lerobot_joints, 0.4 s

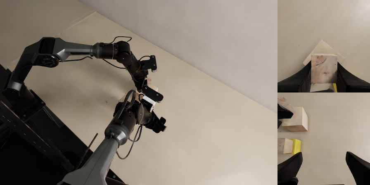R joints 25 68 -41 -13 40 26, 268 -229 178, 51 4 -86, 7 -100 0, 92. L joints -43 134 -118 -4 56 4, 405 -93 123, 28 -29 -91, -71 -70 1, 38. Camera -21 -427 837, 43 38 -82, 67 -75 0
{"right_j1.pos": 25.0, "right_j2.pos": 68.0, "right_j3.pos": -40.7, "right_j4.pos": -13.5, "right_j5.pos": 39.9, "right_j6.pos": 26.3, "right_grip.pos": 92, "left_j1.pos": -42.7, "left_j2.pos": 133.9, "left_j3.pos": -118.5, "left_j4.pos": -4.0, "left_j5.pos": 55.9, "left_j6.pos": 3.8, "left_grip.pos": 38}

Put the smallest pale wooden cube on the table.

{"right_j1.pos": 25.0, "right_j2.pos": 68.0, "right_j3.pos": -40.7, "right_j4.pos": -13.5, "right_j5.pos": 39.9, "right_j6.pos": 26.3, "right_grip.pos": 92, "left_j1.pos": -39.0, "left_j2.pos": 114.1, "left_j3.pos": -82.2, "left_j4.pos": -6.5, "left_j5.pos": 39.0, "left_j6.pos": 9.3, "left_grip.pos": 0}
